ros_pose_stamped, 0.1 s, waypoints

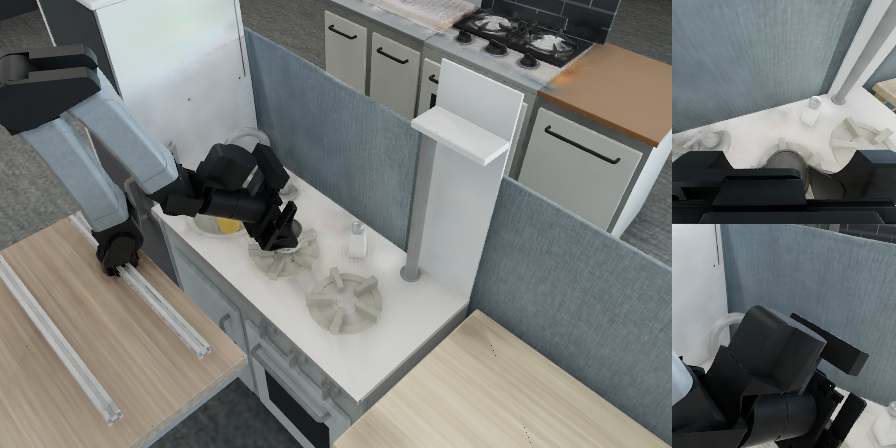R 269 -104 52, 79 -25 -57, -31 -95 -2, 60. Camera -179 -695 796, 50 51 -70, 71 -70 0
pose: {position: {x: 0.2694, y: -0.1039, z: 0.0516}, orientation: {x: 0.873, y: -0.146, z: 0.461, w: 0.065}}
gripper: {position: 0.0597}

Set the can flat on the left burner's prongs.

pose: {position: {x: 0.2628, y: -0.1079, z: 0.0447}, orientation: {x: 0.878, y: -0.152, z: 0.448, w: 0.075}}
gripper: {position: 0.0450}
